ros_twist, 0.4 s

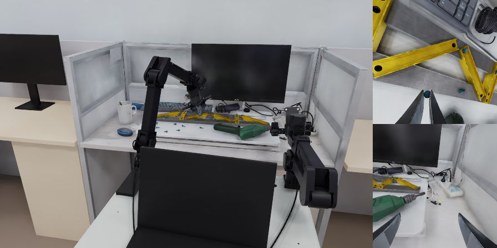R 243 -293 111, 99 2 -11, 3 -99 11, 88. L 428 139 59, 43 -16 -89, 44 -82 36, 9. Camera -964 -97 593, 90 20 -39, 22 -98 1

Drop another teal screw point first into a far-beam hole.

right_twist: {linear: {x: 0.000, y: 0.000, z: 0.000}, angular: {x: 0.00, y: 0.00, z: 0.00}}
right_gripper: {position: 0.088}
left_twist: {linear: {x: 0.075, y: -0.023, z: 0.000}, angular: {x: 0.31, y: -0.55, z: -0.34}}
left_gripper: {position: 0.000}
